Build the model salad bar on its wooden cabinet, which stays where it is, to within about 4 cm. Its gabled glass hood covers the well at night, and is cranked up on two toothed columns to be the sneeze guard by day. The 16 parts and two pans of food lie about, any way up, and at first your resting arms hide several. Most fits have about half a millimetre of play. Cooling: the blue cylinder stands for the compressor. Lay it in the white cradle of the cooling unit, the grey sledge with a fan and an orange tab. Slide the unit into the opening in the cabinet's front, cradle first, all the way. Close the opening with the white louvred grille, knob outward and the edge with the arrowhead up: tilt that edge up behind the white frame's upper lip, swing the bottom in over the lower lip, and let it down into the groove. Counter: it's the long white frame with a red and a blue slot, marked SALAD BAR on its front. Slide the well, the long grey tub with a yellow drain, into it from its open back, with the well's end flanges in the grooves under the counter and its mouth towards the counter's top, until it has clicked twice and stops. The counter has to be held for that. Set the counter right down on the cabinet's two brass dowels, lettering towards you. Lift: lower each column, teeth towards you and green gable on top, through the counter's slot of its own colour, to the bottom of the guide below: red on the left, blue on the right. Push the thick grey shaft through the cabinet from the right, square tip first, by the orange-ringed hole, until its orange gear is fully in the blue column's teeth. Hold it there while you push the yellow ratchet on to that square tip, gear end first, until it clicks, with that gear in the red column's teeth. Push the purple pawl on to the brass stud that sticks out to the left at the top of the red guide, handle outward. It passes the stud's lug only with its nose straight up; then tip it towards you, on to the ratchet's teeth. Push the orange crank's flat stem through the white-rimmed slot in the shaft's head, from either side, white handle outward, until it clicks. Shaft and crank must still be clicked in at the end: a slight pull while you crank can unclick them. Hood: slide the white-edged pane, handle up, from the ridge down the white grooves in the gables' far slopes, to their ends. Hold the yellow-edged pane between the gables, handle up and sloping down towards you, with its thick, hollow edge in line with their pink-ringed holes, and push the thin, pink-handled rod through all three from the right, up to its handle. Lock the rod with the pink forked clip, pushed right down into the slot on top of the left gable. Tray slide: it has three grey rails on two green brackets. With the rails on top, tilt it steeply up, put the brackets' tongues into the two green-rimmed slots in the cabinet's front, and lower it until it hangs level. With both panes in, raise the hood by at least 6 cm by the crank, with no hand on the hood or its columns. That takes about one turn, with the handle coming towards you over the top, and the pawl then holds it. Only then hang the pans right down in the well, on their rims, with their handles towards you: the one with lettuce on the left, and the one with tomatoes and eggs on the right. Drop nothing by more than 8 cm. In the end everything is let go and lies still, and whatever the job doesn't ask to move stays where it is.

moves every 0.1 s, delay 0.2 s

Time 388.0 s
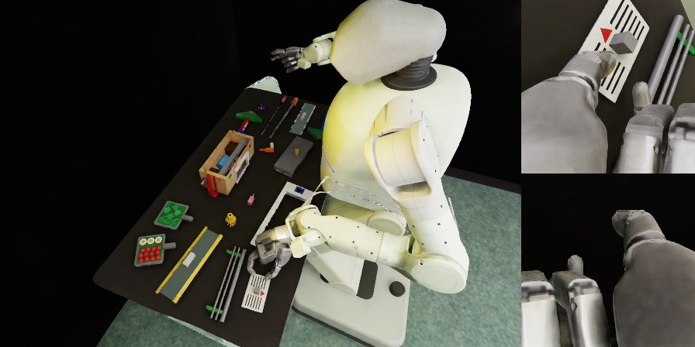C549 R513650546400504494500422438048e635603516 L500707321473550418404493528030e606657312

L499502496
L498503492499500499500
L498503491
L498503492
L499503492
L499503493
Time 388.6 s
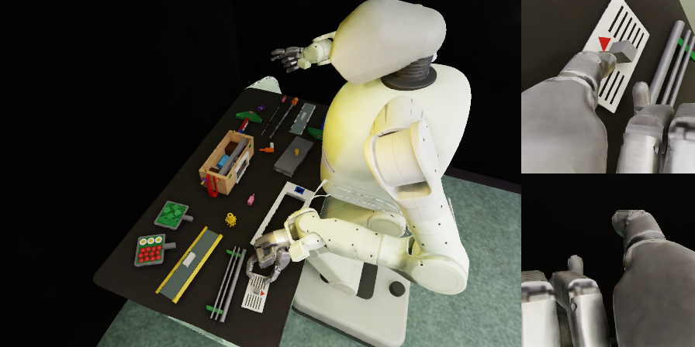C549 R513650546400504494500422438048e635603516 L499708318473550417404494528030e606657311

L499502495e502501503
L499502496e502501503
L499503496
L498503496
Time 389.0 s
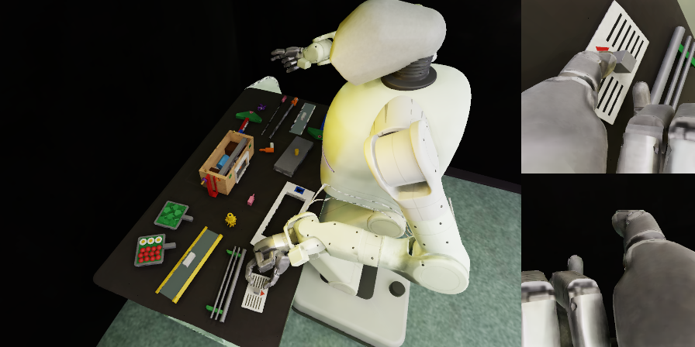C549 R513650546400504494500422438048e635603516 L499709315473549417404494528030e606657312

L498502496
L499501496
L499501497
L499502497
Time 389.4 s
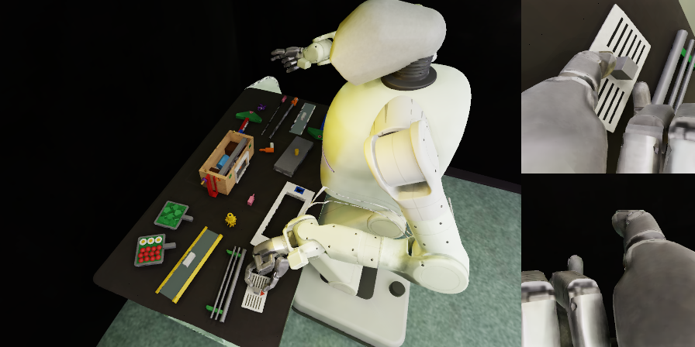C549 R513650546400504494500422438048e635603516 L498711313473550417404494528030e606657312

L499502497
L499501497
L499501498
L499501498
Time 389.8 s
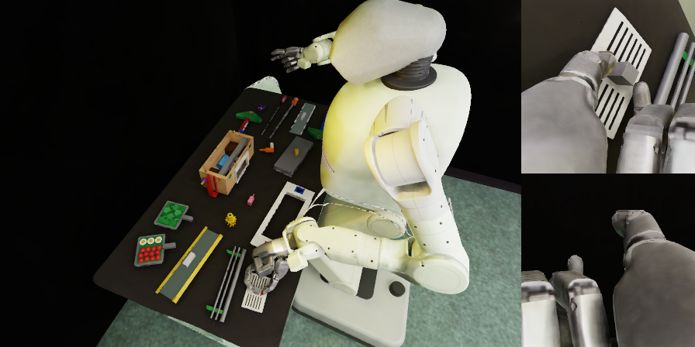C549 R513650546400504494500422438048e635603516 L498711312473550417404495528030e606657312

L499501497
L499501497
L498502499500500500488
L498503500500500500488
